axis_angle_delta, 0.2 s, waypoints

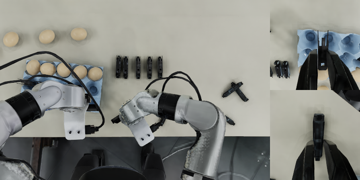R 215 -36 15, -1 0 -100, -52 85 0, 13. L 234 106 102, -1 0 -100, -1 100 0, 13. Camera 152 -2 864, 17 -6 -98, 0 -100 6

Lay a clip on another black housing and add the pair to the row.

right position: 0.1 0.0 0.0; rotation: 0.58 -0.13 -0.81 0.6; gripper: 2.6
left position: 0.0 0.0 0.0; rotation: 0.59 -0.17 -0.79 0.1; gripper: 0.0
